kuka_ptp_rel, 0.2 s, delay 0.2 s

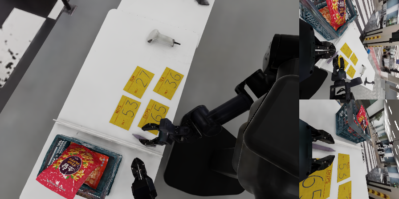R joints 12 -11 46 -99 -26 8 -36, 347 42 69, 81 21 -55, 12 -97 -21, 49. L joints 33 52 3 -136 26 34 -23, 325 168 190, 47 -61 -63, -79 -61 0, 0. Camera 287 123 1044, 9 -26 -96, -95 -32 0

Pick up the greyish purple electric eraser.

R: PTP_REL {A1 -0.15, A2 0.42, A3 0.24, A4 0.76, A5 0.15, A6 -0.34, A7 0.00}
R: GRIP(48.2)
L: PTP_REL {A1 -0.38, A2 0.37, A3 -0.45, A4 0.09, A5 -0.24, A6 -0.08, A7 -0.21}
